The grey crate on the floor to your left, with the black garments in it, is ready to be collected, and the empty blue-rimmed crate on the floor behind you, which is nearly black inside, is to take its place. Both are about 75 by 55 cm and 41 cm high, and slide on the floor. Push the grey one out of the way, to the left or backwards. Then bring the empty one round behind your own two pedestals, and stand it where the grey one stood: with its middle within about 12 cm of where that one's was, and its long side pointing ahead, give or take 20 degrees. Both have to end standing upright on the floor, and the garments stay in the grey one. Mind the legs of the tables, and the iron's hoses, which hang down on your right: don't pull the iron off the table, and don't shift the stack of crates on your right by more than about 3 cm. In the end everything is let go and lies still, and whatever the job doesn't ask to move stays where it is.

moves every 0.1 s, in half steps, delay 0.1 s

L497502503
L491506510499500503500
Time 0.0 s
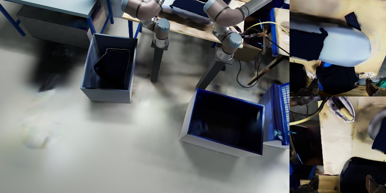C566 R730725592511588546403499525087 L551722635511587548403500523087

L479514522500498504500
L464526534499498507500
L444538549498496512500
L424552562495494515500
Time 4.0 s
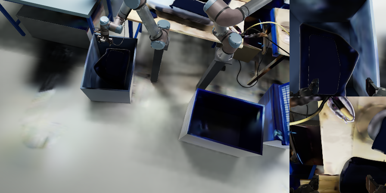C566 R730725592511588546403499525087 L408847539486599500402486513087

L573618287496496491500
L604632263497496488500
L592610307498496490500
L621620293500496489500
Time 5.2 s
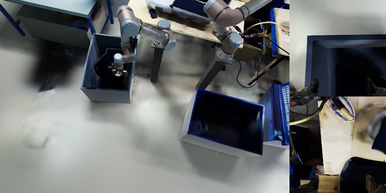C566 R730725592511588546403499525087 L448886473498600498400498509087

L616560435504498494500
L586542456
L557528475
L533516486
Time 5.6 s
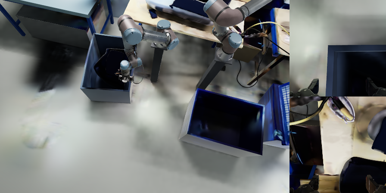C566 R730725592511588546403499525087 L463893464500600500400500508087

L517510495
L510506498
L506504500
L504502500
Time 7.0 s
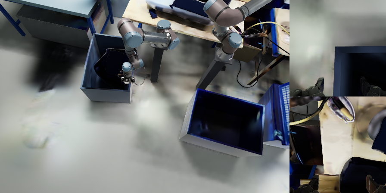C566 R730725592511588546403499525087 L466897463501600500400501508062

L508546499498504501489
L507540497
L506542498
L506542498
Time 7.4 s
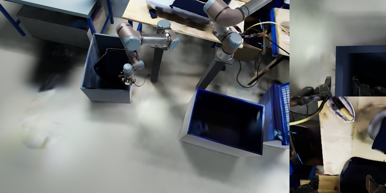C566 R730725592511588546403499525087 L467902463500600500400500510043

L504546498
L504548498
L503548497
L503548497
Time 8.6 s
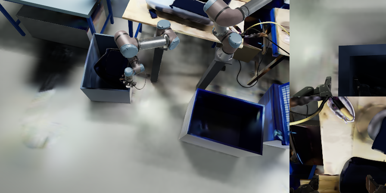C566 R730725592511588546403499525087 L469918463500600500401500511043

L499526498
L499524498
L500522500
L498520501
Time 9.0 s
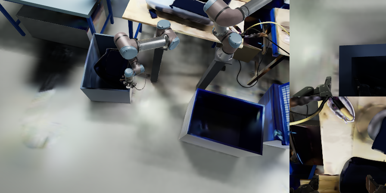C566 R730725592511588546403499525087 L469921463500600500401500511043

L498516501
L497514499
L497514499
L497512499
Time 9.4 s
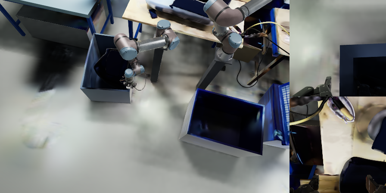C566 R730725592511588546403499525087 L469923463500600500401500511043

L497512499
L497510499
L497510499
L497508499
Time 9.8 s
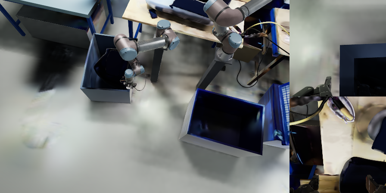C566 R730725592511588546403499525087 L469924463500600500401500511043

L497508499
L497508499
L497508499
L497508499
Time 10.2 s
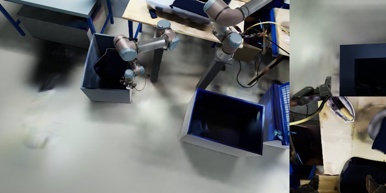C566 R730725592511588546403499525087 L469925463500600500401500511043

L497508499
L497510499
L497510499
L497508499
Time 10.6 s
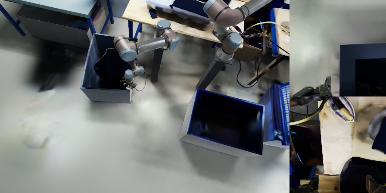C566 R730725592511588546403499525087 L469926463500600500401500511043

L497504499
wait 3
L506500500
L516500498
L519500499
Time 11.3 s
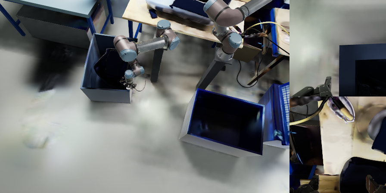C566 R730725592511588546403499525087 L469927463500600500401500511043

L523500499
L519500499
L519500499
L522500500
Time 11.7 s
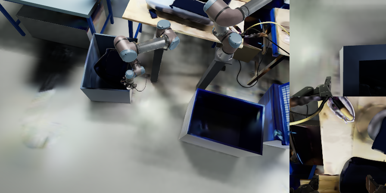C566 R730725592511588546403499525087 L470927463499600500401499511044

L523500499
L524500501499498498500
L526500500
L528500499501496497500
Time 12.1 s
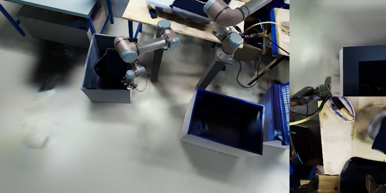C566 R730725592511588546403499525087 L471926462499600499401499511044

L530500501
L532500500
L532500500501496497500
L532498500
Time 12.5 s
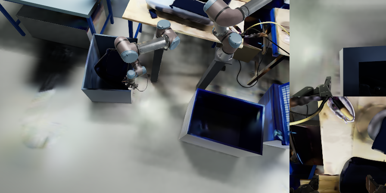C566 R730725592511588546403499525087 L473926462499600500400499510044

L530498501499496498500
L500500500500500500500
L500500500
hold
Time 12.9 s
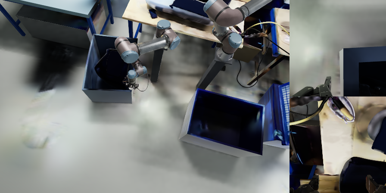C566 R730725592511588546403499525087 L475926462499600500400499509044

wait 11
L504500500
L510500498
L513500499
L514500498
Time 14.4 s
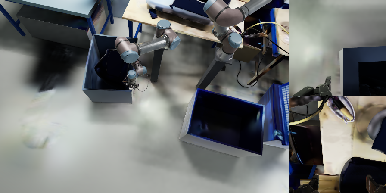C566 R730725592511588546403499525087 L475926462499600500400499509044

L516500498
L517500499
L519500499
L521500498499496498500
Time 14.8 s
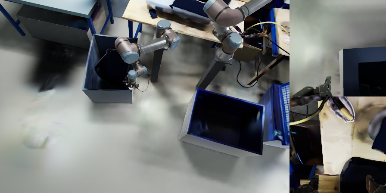C566 R730725592511588546403499525087 L475926462498600500400498510044

L523500499
L523500499
L525502498
L528502499501496497500
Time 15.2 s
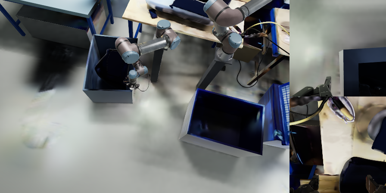C566 R730725592511588546403499525087 L476925462498600499400498509044

L523502499
L526502500
L526502500
L524502501501496497500
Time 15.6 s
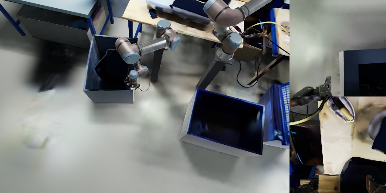C566 R730725592511588546403499525087 L478925461498600500400498507044

L523502499
L522502500
L522502500
L522502500
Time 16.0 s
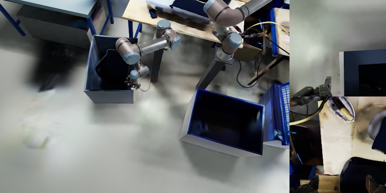C566 R730725592511588546403499525087 L480925461498600500400498506044

L522502500
L520502501
L520502501499498498500
L520502501
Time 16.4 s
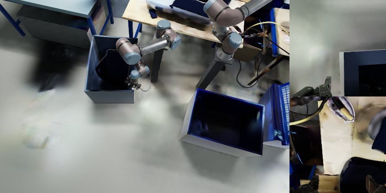C566 R730725592511588546403499525087 L481925461498600500400498506044

L520502501
L518502501
L518504501
L518504501501496497500
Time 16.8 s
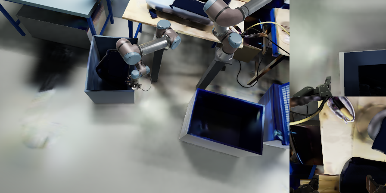C566 R730725592511588546403499525087 L482924461498600499400498506044

L518504501
L520504501
L520502501
L500500500500500500500
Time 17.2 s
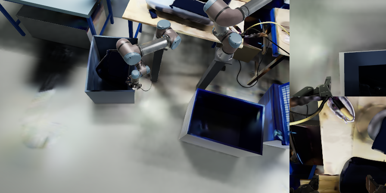C566 R730725592511588546403499525087 L482924461498600499400498505044

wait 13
L500500506500500500513
L499500513500500500513
L497500525502500499513
L497500536502500499513
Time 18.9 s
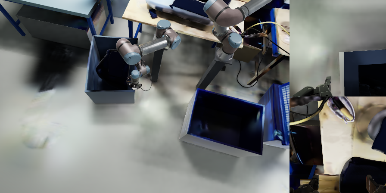C566 R730725592511588546403499525087 L482924462498600499400498505056

L498500542
L499500546
L501500549
L501500549502500499500
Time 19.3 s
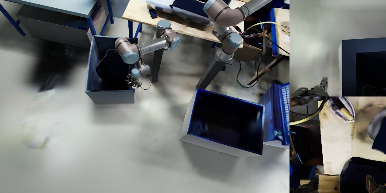C566 R730725592511588546403499525087 L482924466498600500400498505057

L502500551
L500500552504500498500
L500500552
L500500552
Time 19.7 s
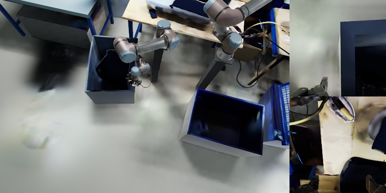C566 R730725592511588546403499525087 L482924473499600501400499505057

L500500543
L501500545503498497500
L503500544
L502500547
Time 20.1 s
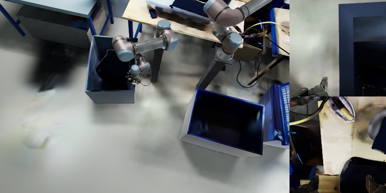C566 R730725592511588546403499525087 L482924477499600502400499505057

L503500549
L503500550
L502500551504500498500
L502500551
